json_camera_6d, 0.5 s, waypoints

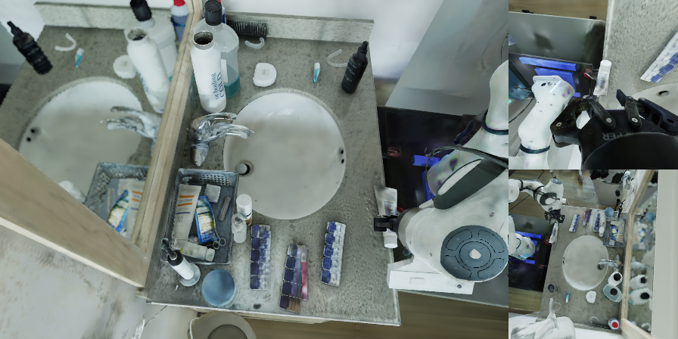R 324 114 725, 18 4 98, -98 -1 18, 58. Camera 788, 0 -46 -89
{"arm": {"position": [0.324, 0.114, 0.725], "rotation": [-0.019, 0.999, -0.039, -0.983, -0.012, 0.183], "gripper": 0.058}}

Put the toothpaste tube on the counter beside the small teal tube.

{"arm": {"position": [0.321, 0.120, 0.727], "rotation": [-0.038, 0.998, -0.052, -0.986, -0.029, 0.166], "gripper": 0.057}}
